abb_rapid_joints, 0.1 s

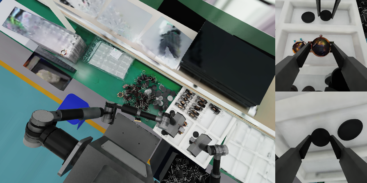R joints 120 -51 -116 -110 51 116 -40, 332 -380 32, 0 0 -100, 97 -25 0, 38. L joints -115 -115 161 -71 -29 67 19, 355 -261 58, -5 -60 -80, -100 6 1, 41. Camera 274 38 1190, 14 10 -99, 53 -85 -1
T_ROB_R: MoveAbsJ [119.7,-50.9,-115.5,-109.9,51.3,115.7,-39.6], vmax, fine, tool0;
T_ROB_R: g_MoveTo 37.6;
T_ROB_L: MoveAbsJ [-115.4,-115.4,161.4,-71.1,-28.7,67.4,18.6], vmax, fine, tool0;
T_ROB_L: g_MoveTo 41.0;

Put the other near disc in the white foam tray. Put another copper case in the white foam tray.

T_ROB_R: MoveAbsJ [119.0,-51.1,-115.2,-109.7,51.1,115.0,-39.9], vmax, fine, tool0;
T_ROB_R: g_MoveTo 0.0;
T_ROB_L: MoveAbsJ [-115.8,-115.2,162.9,-68.0,-29.5,64.3,19.5], vmax, fine, tool0;
T_ROB_L: g_MoveTo 0.0;
